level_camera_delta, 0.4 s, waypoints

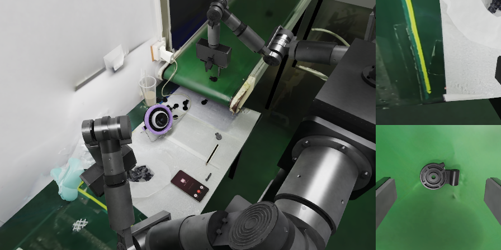R 116 721 922, 7 99 14, -86 -1 51, 58. L -231 732 342, -1 100 2, 66 -1 75, 80. Camera 969, 0 77 63, 100 1 0

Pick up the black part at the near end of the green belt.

R502518502500500499498 L500502498
